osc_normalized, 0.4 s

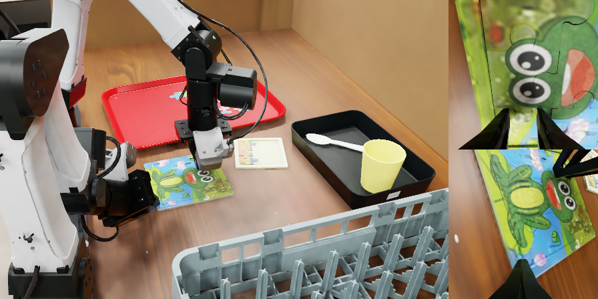R 154 -2 18, 64 46 -62, 77 -30 57, 0. L 270 93 15, -1 0 -100, -100 -2 1, 23. Camera 101 -631 570, 23 78 -58, 96 -28 0

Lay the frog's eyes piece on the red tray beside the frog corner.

[0.000, 0.004, 0.004, 0.006, -0.010, 0.000, 1.00, -0.002, -0.008, 0.005, 0.000, -0.011, 0.000, 0.84]
